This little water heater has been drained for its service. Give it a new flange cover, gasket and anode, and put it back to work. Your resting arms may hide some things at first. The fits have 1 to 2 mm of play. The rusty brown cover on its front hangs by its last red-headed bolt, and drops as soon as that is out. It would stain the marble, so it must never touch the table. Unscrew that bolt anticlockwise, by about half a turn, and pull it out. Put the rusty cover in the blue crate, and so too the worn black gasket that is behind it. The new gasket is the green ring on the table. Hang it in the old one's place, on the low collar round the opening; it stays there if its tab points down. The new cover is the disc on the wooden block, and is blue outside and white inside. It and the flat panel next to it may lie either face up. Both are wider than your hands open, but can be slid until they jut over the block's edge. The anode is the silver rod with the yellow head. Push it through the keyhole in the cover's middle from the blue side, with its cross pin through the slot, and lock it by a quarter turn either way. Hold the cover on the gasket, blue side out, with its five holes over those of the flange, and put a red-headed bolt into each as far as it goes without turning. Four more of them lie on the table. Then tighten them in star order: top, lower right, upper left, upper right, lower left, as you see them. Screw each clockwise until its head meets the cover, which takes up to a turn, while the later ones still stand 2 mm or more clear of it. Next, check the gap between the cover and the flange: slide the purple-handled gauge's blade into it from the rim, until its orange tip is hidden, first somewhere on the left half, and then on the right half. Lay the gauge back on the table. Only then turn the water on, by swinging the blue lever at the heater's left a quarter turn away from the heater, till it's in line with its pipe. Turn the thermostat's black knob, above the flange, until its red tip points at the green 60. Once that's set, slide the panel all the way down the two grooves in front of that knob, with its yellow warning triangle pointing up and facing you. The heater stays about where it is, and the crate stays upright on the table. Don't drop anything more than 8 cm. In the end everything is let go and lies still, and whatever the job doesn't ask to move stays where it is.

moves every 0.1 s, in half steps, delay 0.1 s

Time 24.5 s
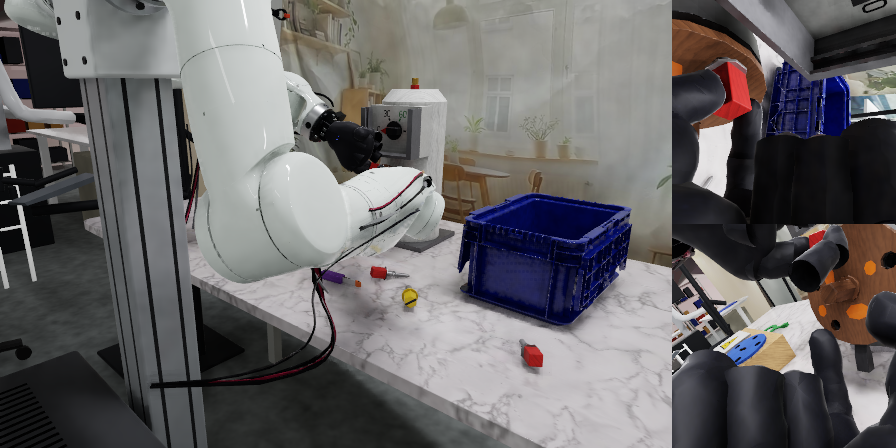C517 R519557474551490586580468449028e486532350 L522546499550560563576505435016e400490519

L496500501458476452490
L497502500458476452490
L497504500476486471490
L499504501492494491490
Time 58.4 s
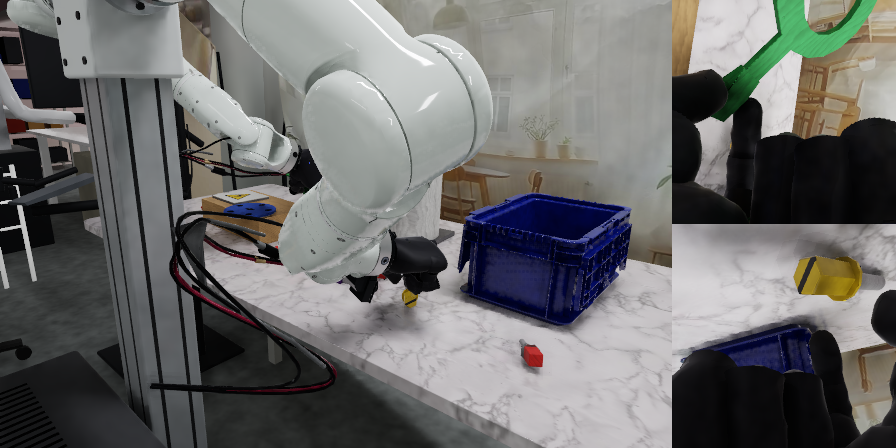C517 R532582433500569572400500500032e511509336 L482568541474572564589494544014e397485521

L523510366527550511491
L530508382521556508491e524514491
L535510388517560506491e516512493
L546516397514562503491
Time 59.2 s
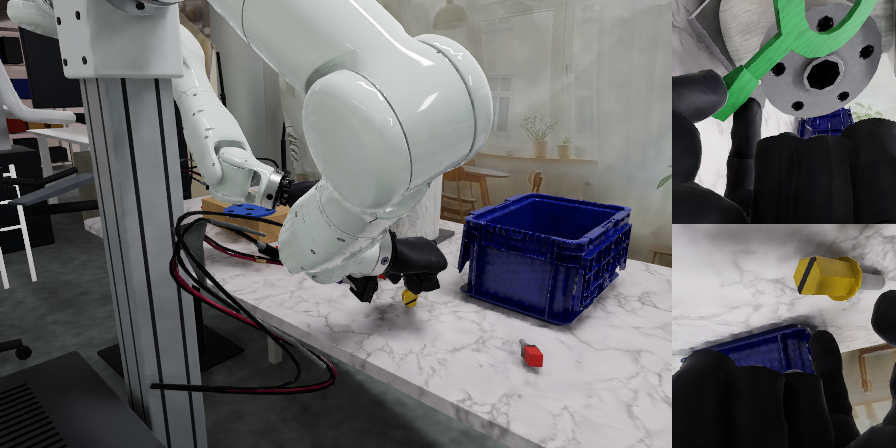C517 R532582433500569572400500500032e511509336 L501572496537546581592494461014e412488516

L568528461517540495491e533530474
L550524497510520496491
L539520524503506497491
L520512522
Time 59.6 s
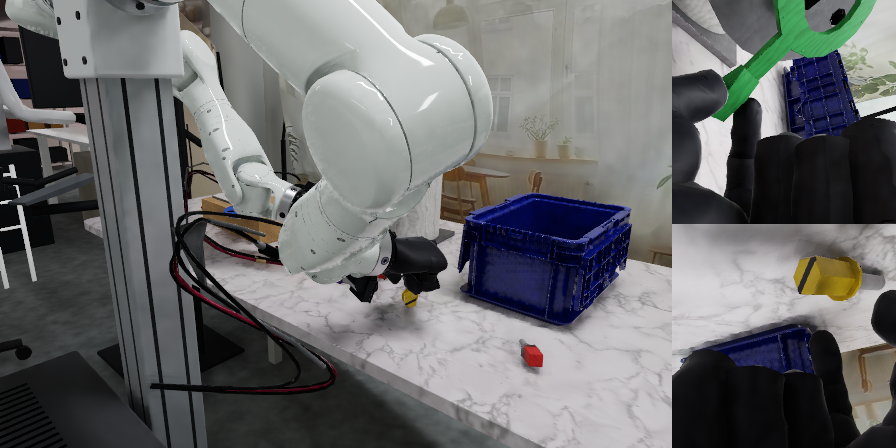C517 R532582433500569572400500500032e511509336 L514577491557537573580496440014e419492512

L507504507
L502502496
L502500496
L502500496
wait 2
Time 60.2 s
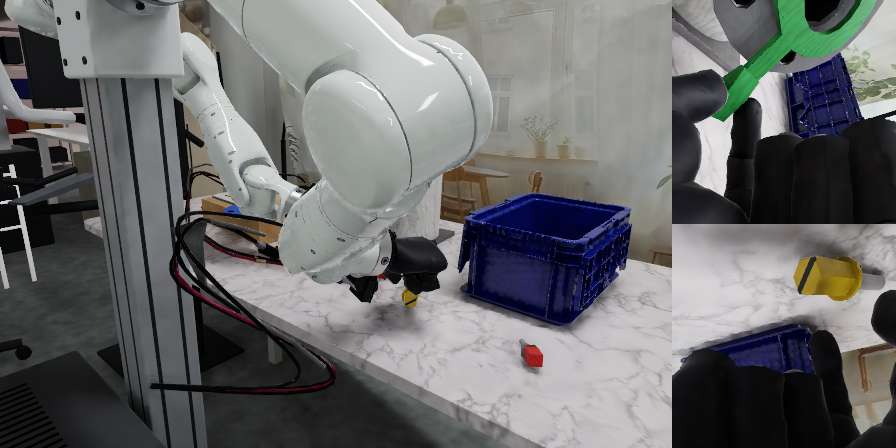C517 R532582433500569572400500500032e511509336 L515578493557537574580496440014e420493511

hold
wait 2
L504502504
L508504509
L507502507
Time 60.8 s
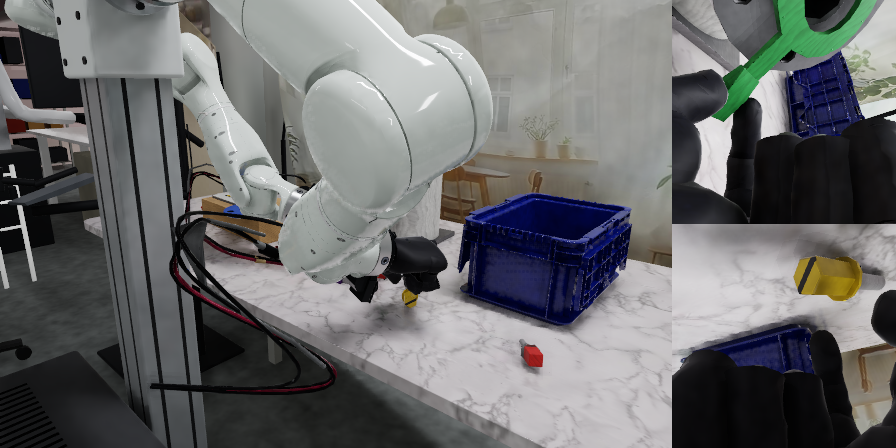C517 R532582433500569572400500500032e511509336 L516578493557537573580496440014e420493511

L508502506501500499491
L510502507
L508502509
L504504504
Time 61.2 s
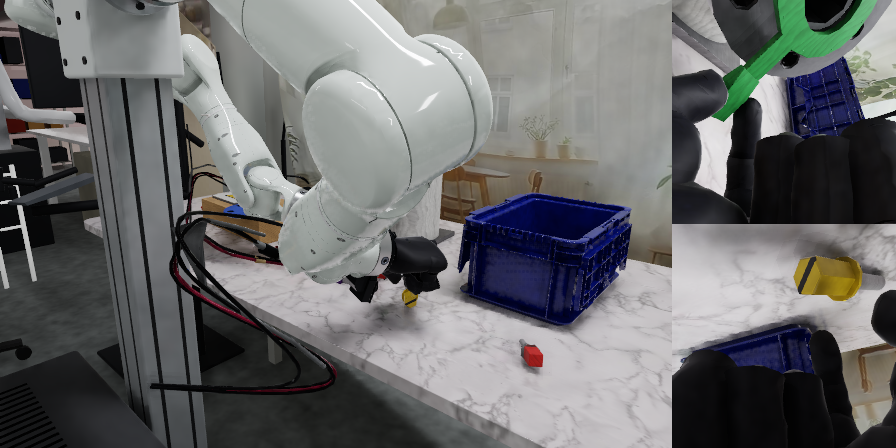C517 R532582433500569572400500500032e511509336 L517579494557536573580496440014e421494510

L500506500
L499506499
L497508500
L497508500
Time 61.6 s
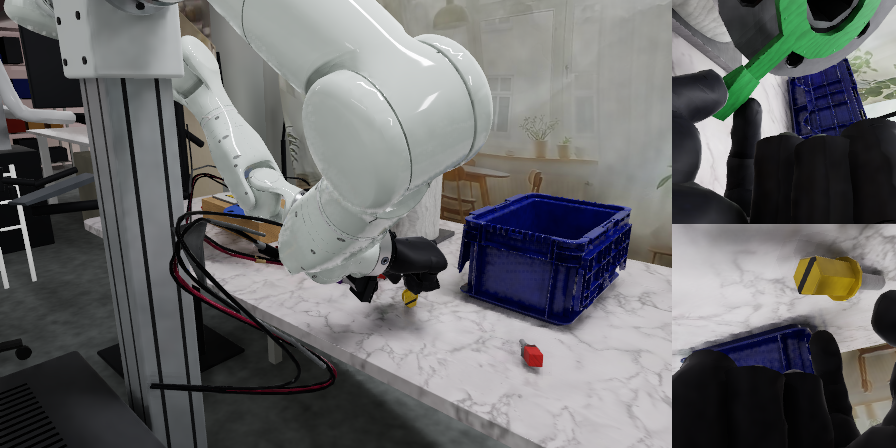C517 R532582433500569572400500500032e511509336 L518580494557536574580495440014e421495510

L496510498
L496510496
L500500500
hold
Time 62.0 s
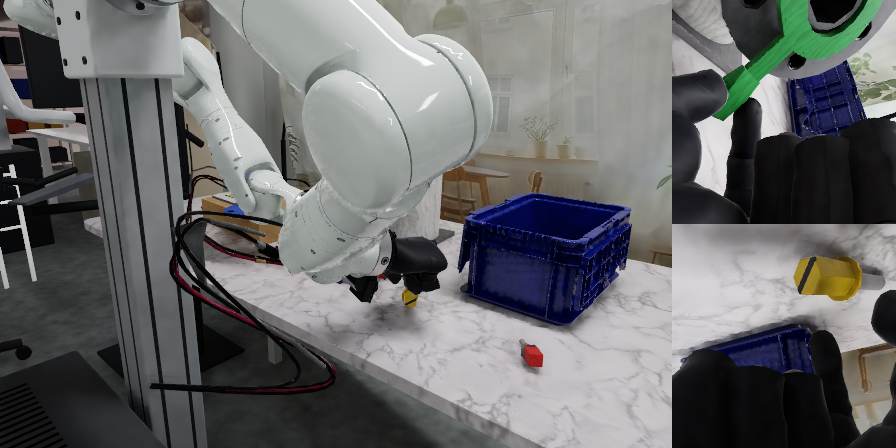C517 R532582433500569572400500500032e511509336 L518580495557536574580495440014e421495509

hold
hold
L501504504504500496491
L504504507507500493491
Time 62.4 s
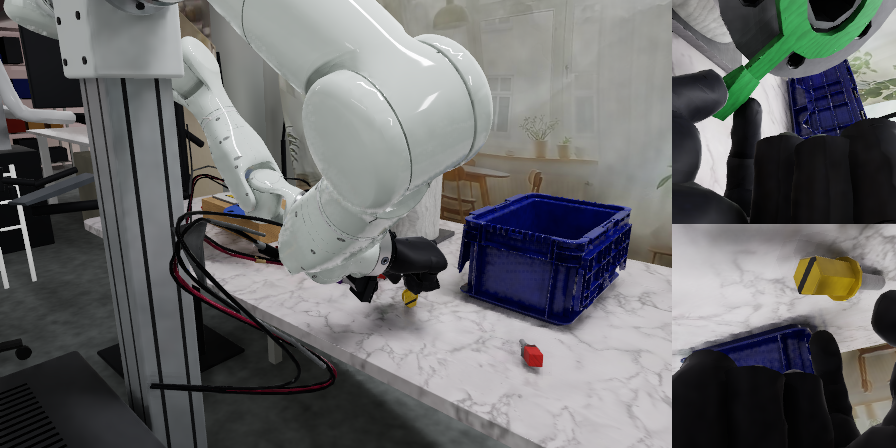C517 R532582433500569572400500500032e511509336 L518580495557535574580495440014e421495509

L507508510507498493491
L508506509507500493491
L505504506504500496491
L501502504
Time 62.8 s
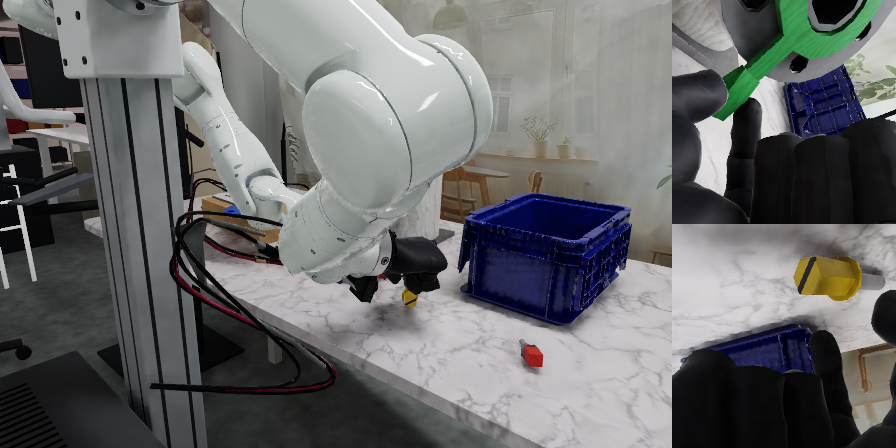C517 R532582433500569572400500500032e511509336 L519581496559529575580495440014e422498508

hold
hold
L500500500501500499518
L500500500501500499518
L500500500500500500511
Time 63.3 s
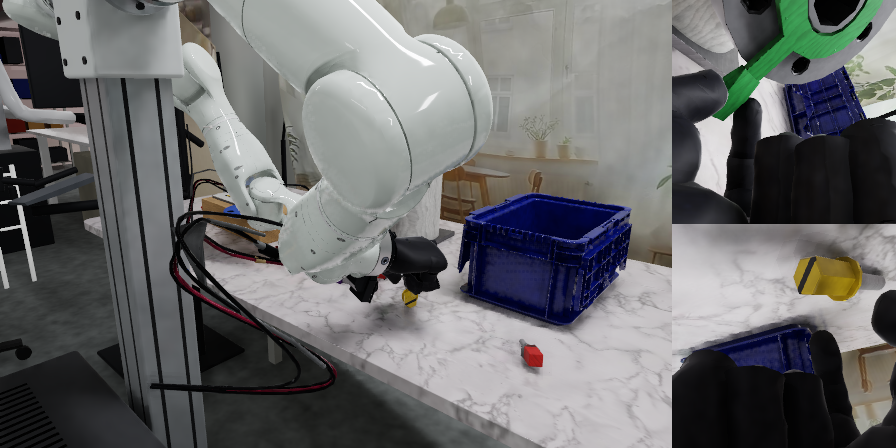C517 R532582433500569572400500500032e511509336 L519581496559528576580495440018e422498507

hold
hold
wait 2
L486492485
L476486471
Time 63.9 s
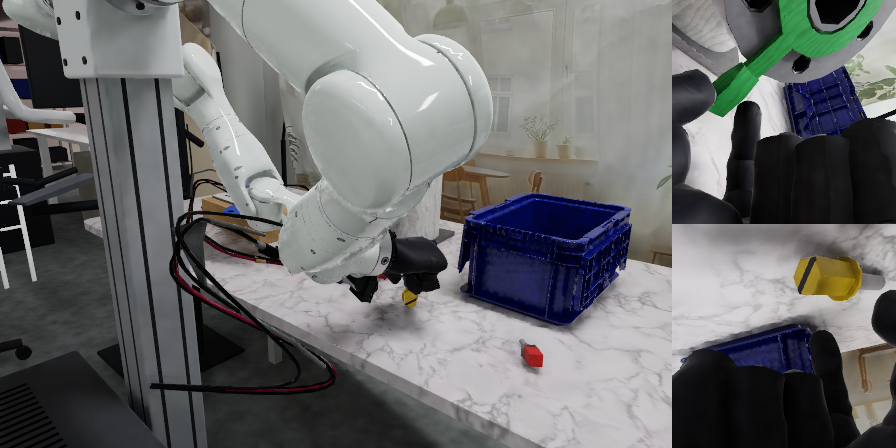C517 R532582433500569572400500500032e511509336 L519581496559528576580494440023e422498507

L462488465494496505500
L456488467488494508500
L436492472471484519500
L422498477457474530500
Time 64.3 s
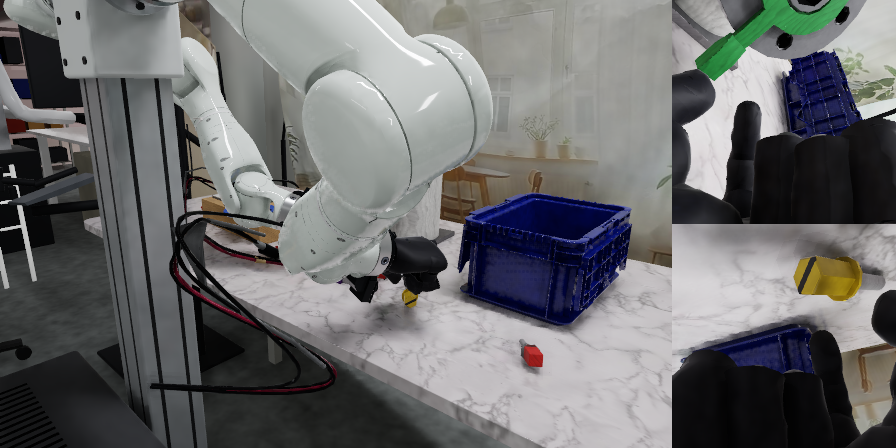C517 R532582433500569572400500500032e511509336 L511579489554537576583494444023e418495511

L416494474451470532500
L417490473449470531500e427480533
L422490475448470529500e421486527
L427490480448468527500
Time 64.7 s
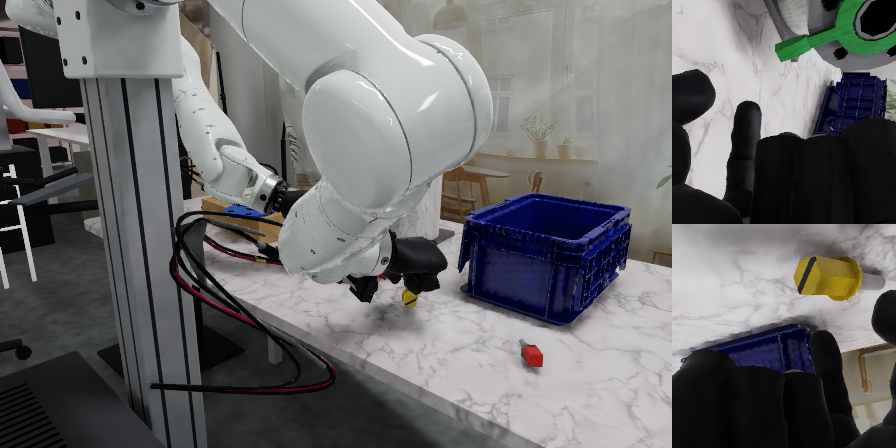C517 R532582433500569572400500500032e511509336 L494579485525571565593499464023e407490517

L435488484450468525500
L441488487448466527500
L451484491447462522500
L456482494447460519500
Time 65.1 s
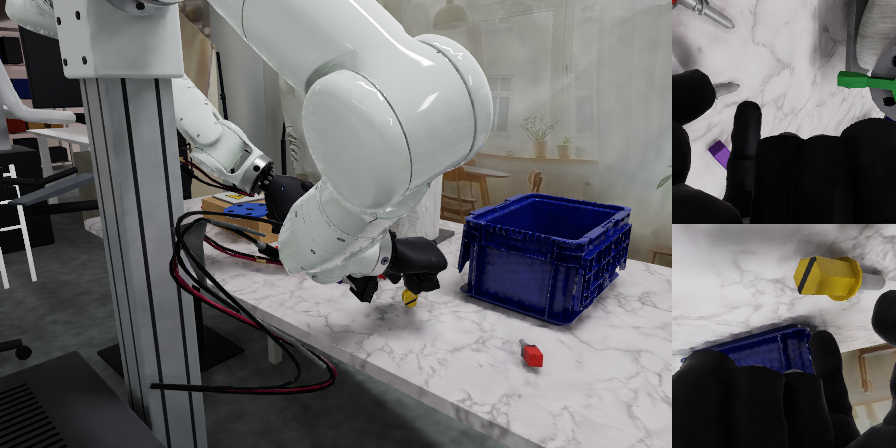C517 R532582433500569572400500500032e511509336 L480578481496593536599510487023e394488520

L461484496447458519500
L466484499448458518500
L469484502450458517500
L469486505451458515500e438508489
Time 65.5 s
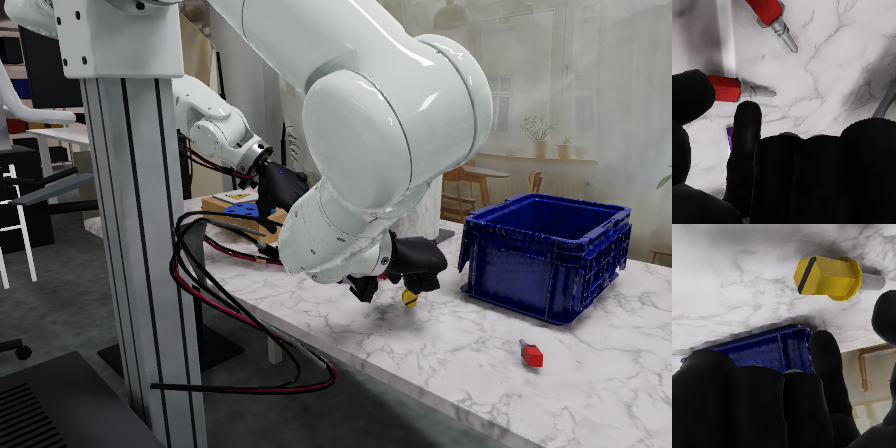C517 R532582433500569572400500500032e511509336 L472575479477597493597524511023e383487520

L466488507450456511500e433508486
L463490507449454510500
L456492511450454508500
L456492511449454507500
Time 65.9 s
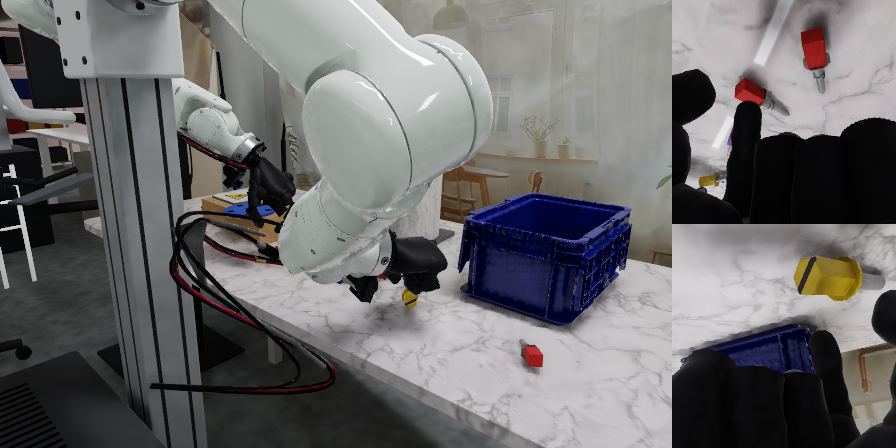C517 R532582433500569572400500500032e511509336 L465573479478584451588539528024e370487518

L449496512449452507500
L447496514449452504500
L447498514450450503500
L449500515453450503500
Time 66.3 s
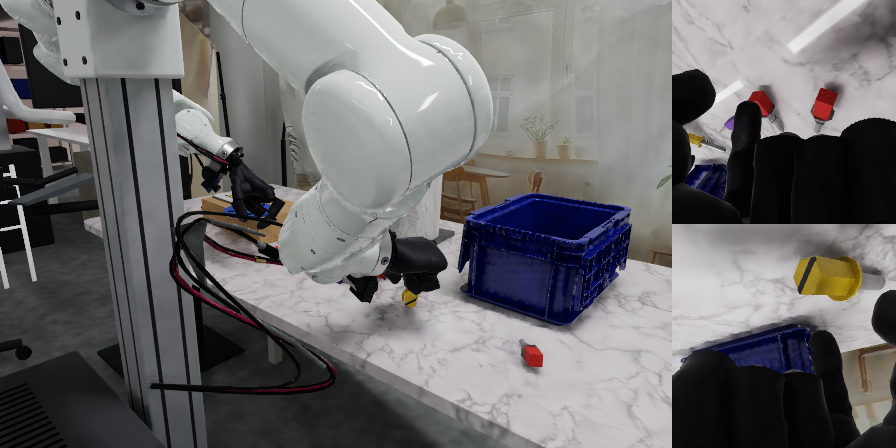C517 R532582433500569572400500500032e511509336 L456571480498558419575555538024e357485514

L450502514455452501500
L453504514455450498500
L454506515456448500500
L456508514456446500500
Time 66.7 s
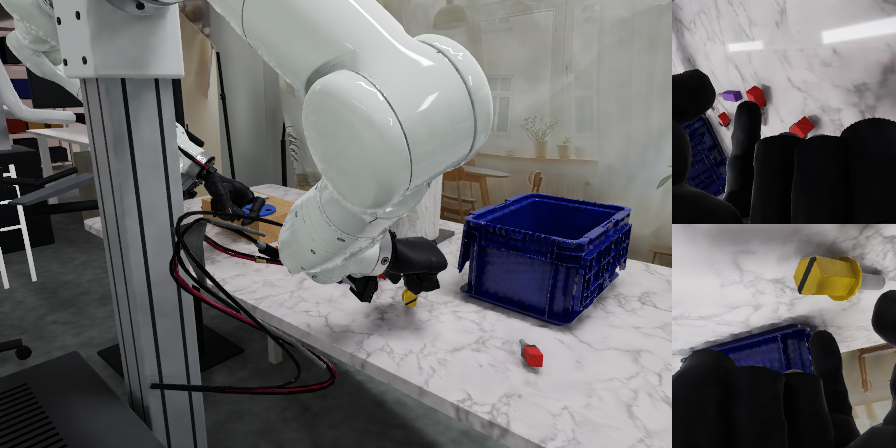C517 R532582433500569572400500500032e511509336 L448569483531528409561567541024e348481509

L463508516458444499500
L464512514459444500500
L468512516460442499500
L473512517462440497500
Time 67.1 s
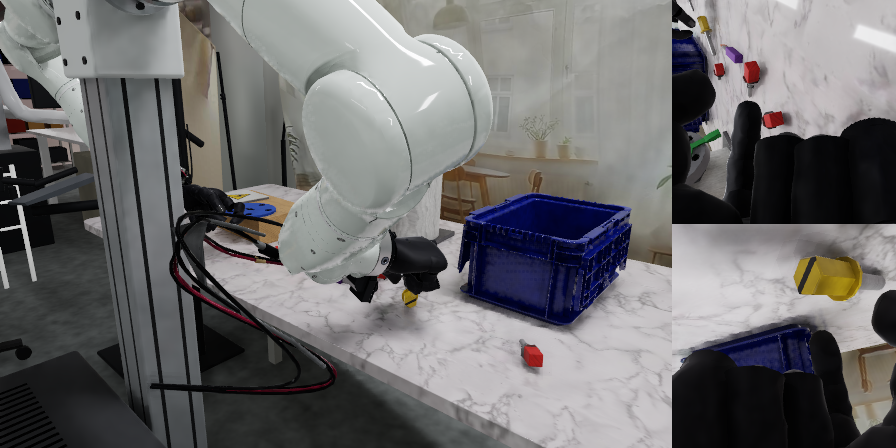C517 R532582433500569572400500500032e511509336 L442570487566501425546579541024e344480506

L475514520459436497500
L478514523455430498500
L479512525459434500500
L481510526462438500500e493516490
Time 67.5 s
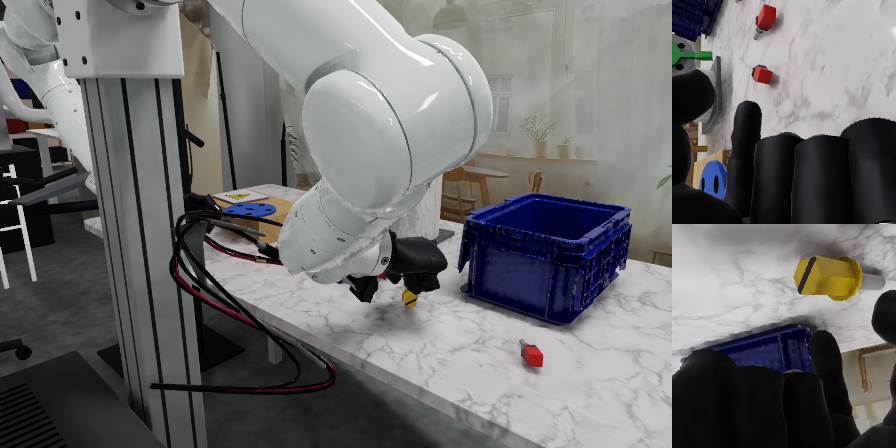C517 R532582433500569572400500500032e511509336 L438572494593483468528590534024e343482505

L483510535465442503500e493512490
L486508541469446505500
L488506552473452506500
L490506556471454508500
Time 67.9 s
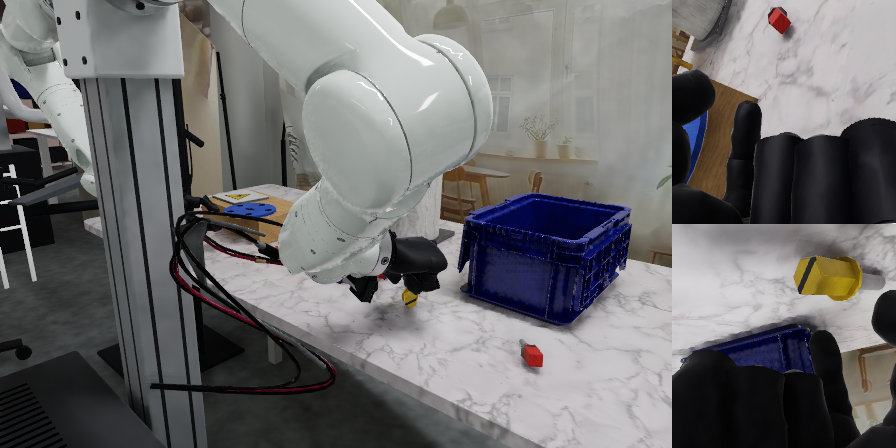C517 R532582433500569572400500500032e511509336 L434575502598484513513597520024e342484504

L488506575471450510500
L486504587470444515500
L495496556484468507500
L508488520499494499500
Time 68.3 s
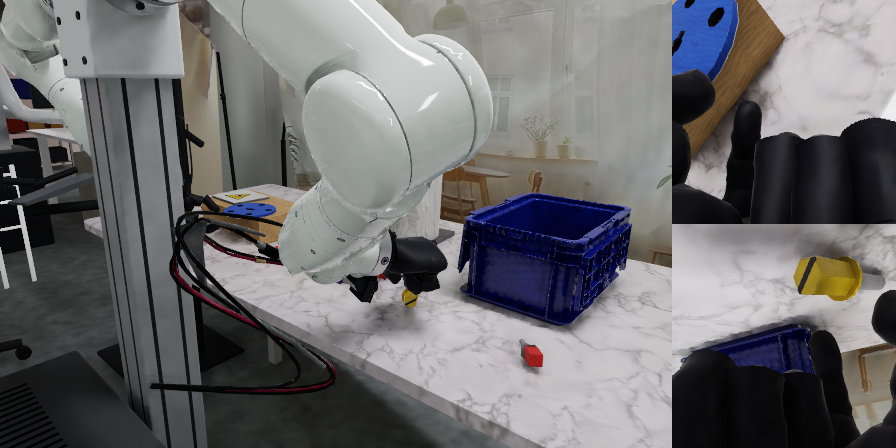C517 R532582433500569572400500500032e511509336 L430577516588499548501600501024e343482505

L500500503
hold
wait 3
R499508487501508501500 L510502510
R498516477501516501500 L518506519
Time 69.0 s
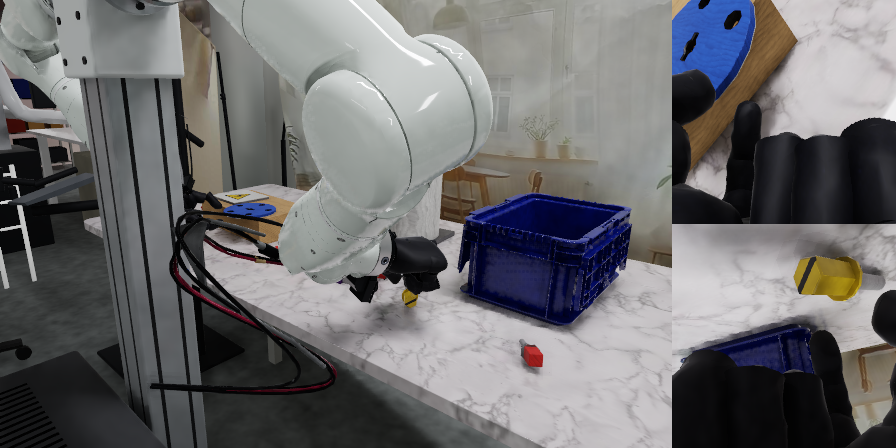C517 R533582433501569572400500501032e511509336 L431577517587499549501600500024e343482505

R496516481500512503500 L516504515
R497518491499506501500 L515502510
R503520497500504500500 L515502510
R499522499 L517500512
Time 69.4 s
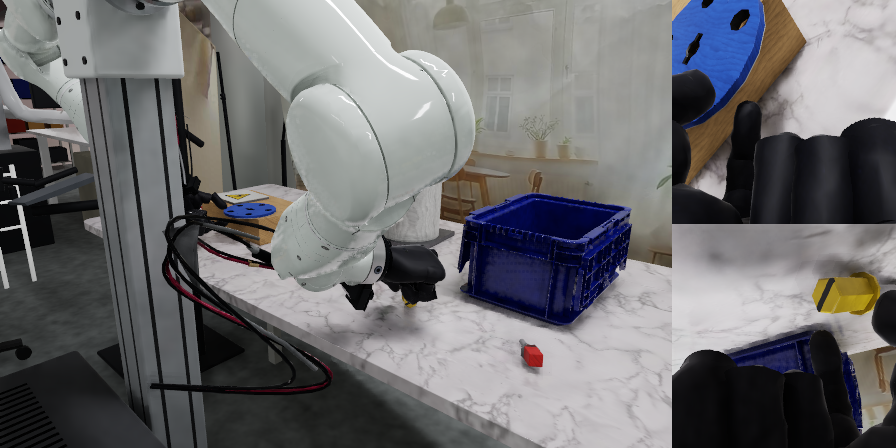C517 R532586430505569572400499508032e508512336 L433578520587499549500600501024e344484505

R499514499 L511500509
R499512501 L510502507
R499514501 L511502509
R500516503 L514500509
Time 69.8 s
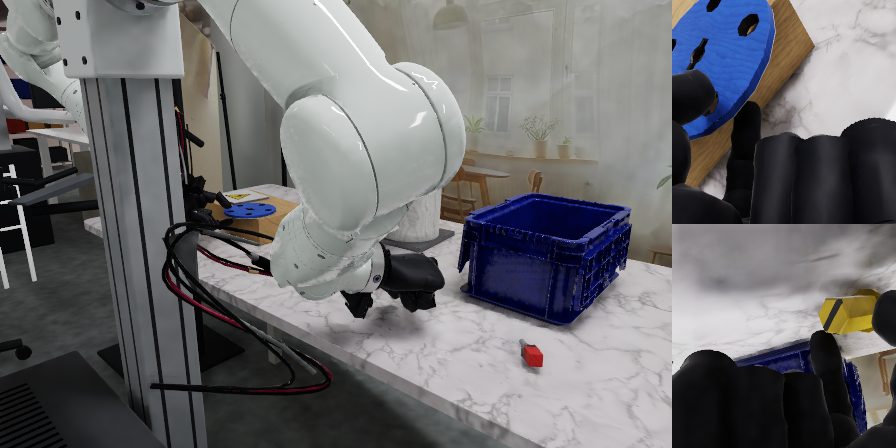C517 R532589430506569572400499509032e507514337 L436578522587499549501600501024e345485506

R500516503 L514500509
R498510504 L510500505
R500504503 L504500502
hold
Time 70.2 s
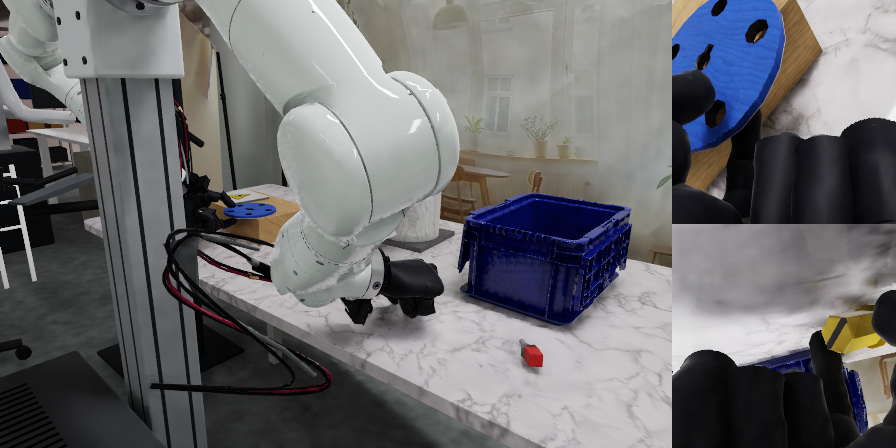C517 R532591430506569572400499509032e506515338 L437578523587499549501600501024e346486506

R499500501500502500467 L501502499499498501474
R499500501500502500467 L501502499499498501474
R499500501500500500488
R500500500500500500488
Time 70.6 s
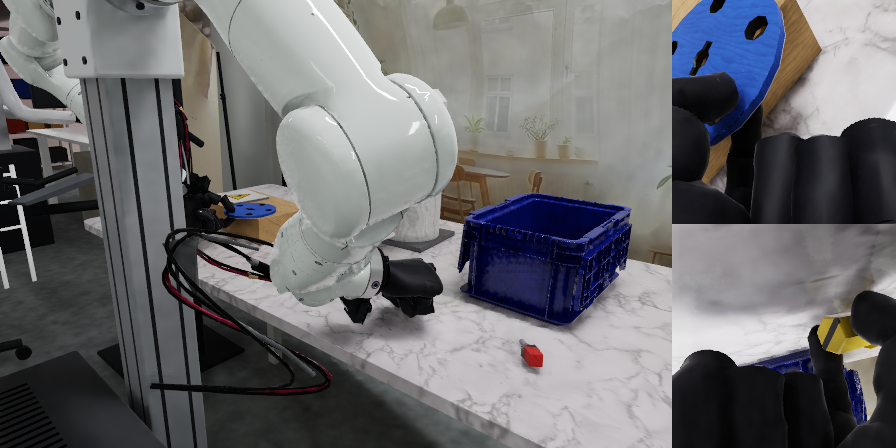C517 R532591431506569572400499509016e506515338 L437578523587500550500600500005e346486506

R500500500500500500488
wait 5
R500478500 L499480499
R500454500500500497490 L496462496
R492448512499486484490 L503454489503510500499
R485456522500474473490 L512460481506518500499
